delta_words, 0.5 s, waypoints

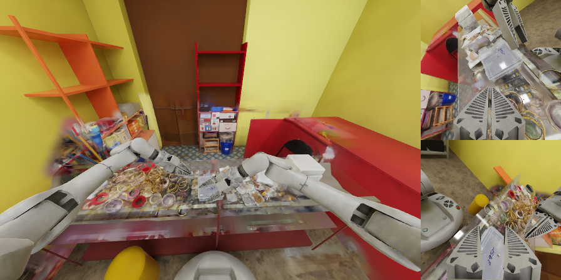R -32 575 367, -71 71 2, -51 -54 67, 70. L -139 581 507, 61 77 17, -28 41 -87, 4. Base. Camera 671, 0 54 84, 100 0 0

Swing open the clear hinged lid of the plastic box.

R left 12 down 1 away 5 tipaway 3 ccw 6 close 1 L right 38 down 30 away 33 tipaway 3 cw 5 close 4 B500500500
